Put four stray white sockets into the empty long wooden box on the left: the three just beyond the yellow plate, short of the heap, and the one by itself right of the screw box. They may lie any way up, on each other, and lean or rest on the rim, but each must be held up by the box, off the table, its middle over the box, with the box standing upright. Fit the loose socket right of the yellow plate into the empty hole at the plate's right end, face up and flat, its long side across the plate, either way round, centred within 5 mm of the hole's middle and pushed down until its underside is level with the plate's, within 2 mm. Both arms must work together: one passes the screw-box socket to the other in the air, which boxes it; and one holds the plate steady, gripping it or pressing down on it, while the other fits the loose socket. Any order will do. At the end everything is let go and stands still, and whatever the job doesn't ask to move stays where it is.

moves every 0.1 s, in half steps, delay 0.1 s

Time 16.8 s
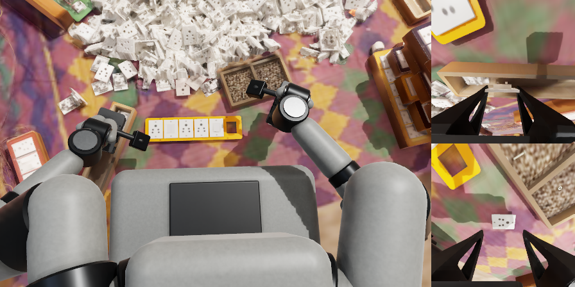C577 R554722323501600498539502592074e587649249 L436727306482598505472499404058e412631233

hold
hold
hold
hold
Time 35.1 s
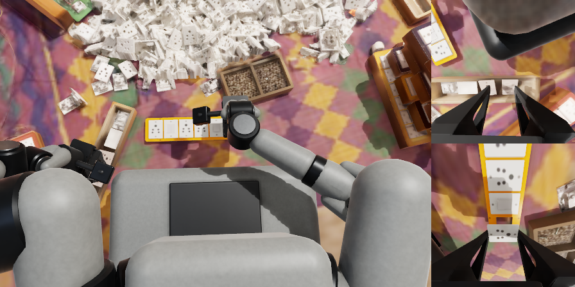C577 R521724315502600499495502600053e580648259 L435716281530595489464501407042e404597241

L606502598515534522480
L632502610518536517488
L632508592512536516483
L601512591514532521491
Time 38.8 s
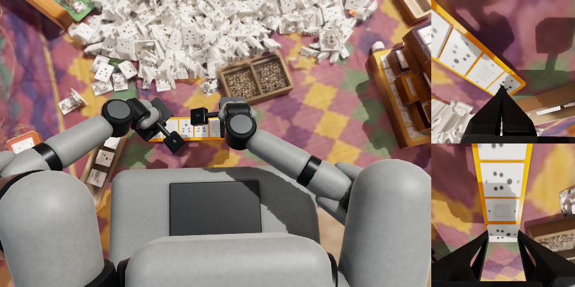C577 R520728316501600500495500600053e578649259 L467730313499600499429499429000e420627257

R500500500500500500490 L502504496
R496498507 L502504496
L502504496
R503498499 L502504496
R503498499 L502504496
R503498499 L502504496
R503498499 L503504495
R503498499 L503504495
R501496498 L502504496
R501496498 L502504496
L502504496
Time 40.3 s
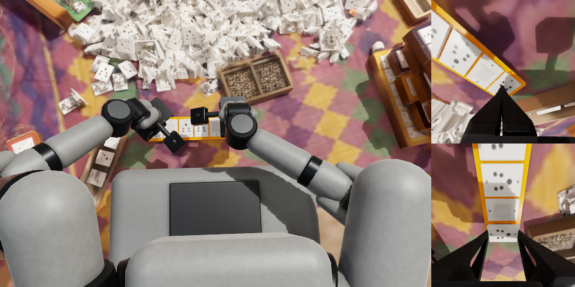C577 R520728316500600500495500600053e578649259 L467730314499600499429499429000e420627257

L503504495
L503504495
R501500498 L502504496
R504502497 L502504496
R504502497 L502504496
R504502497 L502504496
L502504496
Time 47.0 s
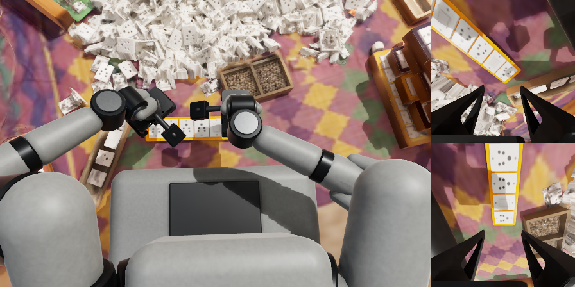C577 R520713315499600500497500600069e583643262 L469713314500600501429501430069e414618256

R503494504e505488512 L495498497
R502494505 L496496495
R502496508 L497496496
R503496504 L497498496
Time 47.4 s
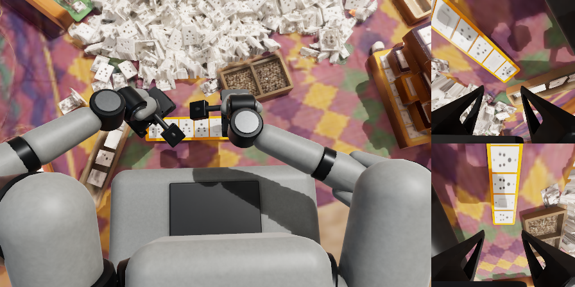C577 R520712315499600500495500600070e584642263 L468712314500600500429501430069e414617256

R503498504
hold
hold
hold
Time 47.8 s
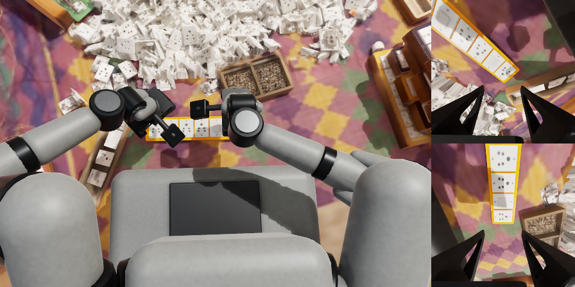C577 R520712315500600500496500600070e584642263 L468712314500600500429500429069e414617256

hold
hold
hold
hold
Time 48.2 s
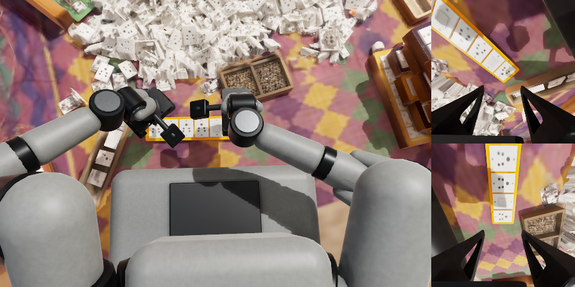C577 R520712315500600500496500600070e584642263 L468712314500600500429500429069e414617256

hold
hold
hold
hold
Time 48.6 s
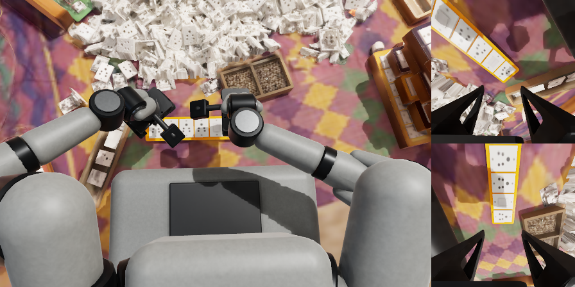C577 R520712315500600500496500600070e584642263 L468712314500600500429500429069e414617256

hold
hold
hold
hold
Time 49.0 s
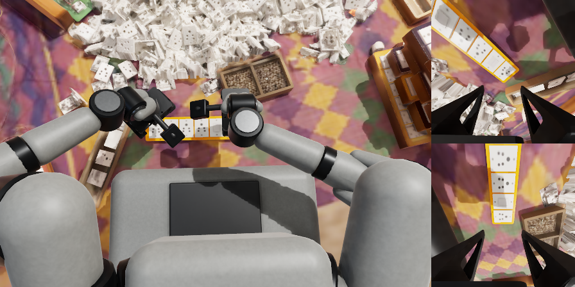C577 R520712315500600500496500600070e584642263 L468712314500600500429500429069e414617256

done
